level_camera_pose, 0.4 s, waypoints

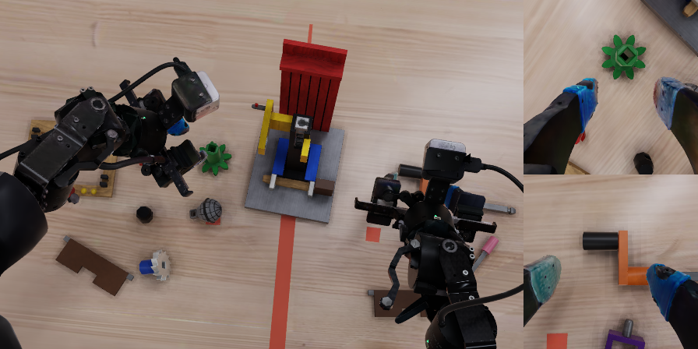R 205 855 286, 10 72 69, 98 3 -17, 61. L -91 827 332, 44 86 25, 51 -1 -86, 39. Camera 909, 0 94 33, 100 0 0
R551714321510572569598503483061 L477707333544586525551499414039

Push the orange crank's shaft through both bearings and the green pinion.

R552723328510571569598503483056 L482716335544586525550500413033
